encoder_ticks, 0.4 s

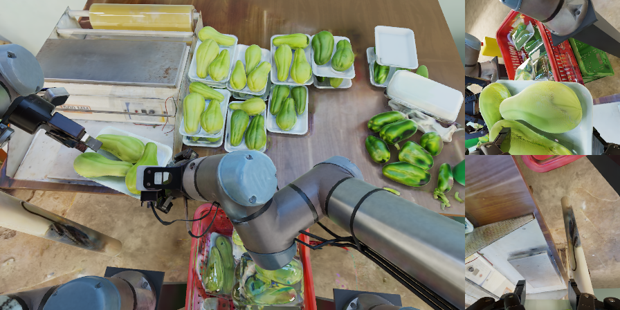R joints 128 -91 131 -170 -66 -24, 267 209 209, 21 69 -70, -95 31 2, 53. L joints 105 -95 112 -77 -127 43, 317 363 239, -22 -69 -69, 20 66 -72, 88. Camera 74 2 752, 44 8 -89, 9 -100 -5
3500,1017,3541,109,1300,1774,53,3246,969,3319,1169,604,2542,88

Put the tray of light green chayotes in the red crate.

3536,827,3609,190,1185,1904,52,3107,913,3287,1254,600,2535,87
